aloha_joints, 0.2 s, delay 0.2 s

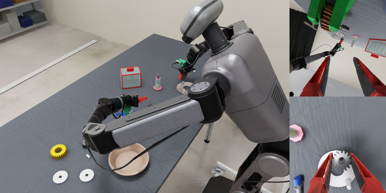R joints 11 106 -46 -50 -71 89, 337 -390 54, 34 -7 -94, -31 -95 -4, 42. L joints -16 138 -80 -54 39 -110, 379 48 164, -20 -93 -32, 95 -10 -30, 55. Camera -140 808 906, 42 -66 -63, -84 -54 0
[-0.283, 2.415, -1.404, -0.951, 0.675, -1.915, 0.61, 0.185, 1.851, -0.809, -0.866, -1.242, 1.551, 0.47]

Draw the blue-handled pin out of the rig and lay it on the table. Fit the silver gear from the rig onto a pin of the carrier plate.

[-0.283, 2.415, -1.404, -0.951, 0.675, -1.915, 0.62, 0.171, 1.850, -0.806, -0.874, -1.233, 1.557, 0.00]
